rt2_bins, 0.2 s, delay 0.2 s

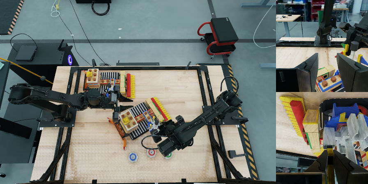R -80 -113 163, 55 30 -78, -48 88 0, 7. L -1 47 252, 2 -99 -15, -100 -2 0, 25. Camera -304 19 1016, 43 -1 -90, -1 -100 0

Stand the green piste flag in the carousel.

0 129 128 128 128 126 128 173 128 128 128 128 128 128 170
